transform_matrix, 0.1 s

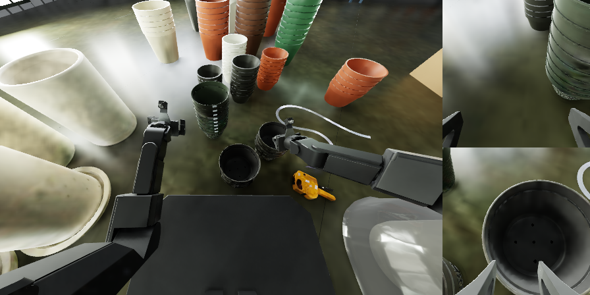R 573 -254 249, 70 14 -70, 22 -97 2, 40. L 612 263 330, 85 7 -52, 0 -99 -14, 99. Base. Camera 218 24 768, 50 1 -86, 1 -100 -1
right matrix: 0.683 0.222 0.695 0.573 0.174 -0.975 0.141 -0.254 0.709 0.025 -0.705 0.249; gripper: 0.040
left matrix: 0.523 -0.002 0.852 0.612 -0.119 -0.990 0.071 0.263 0.844 -0.138 -0.518 0.330; gripper: 0.099
base: 0.000 0.000 0.000

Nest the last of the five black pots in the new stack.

right matrix: 0.691 0.228 0.686 0.553 0.177 -0.973 0.146 -0.238 0.701 0.020 -0.713 0.247; gripper: 0.042
left matrix: 0.524 -0.003 0.851 0.612 -0.119 -0.990 0.070 0.263 0.843 -0.138 -0.520 0.329
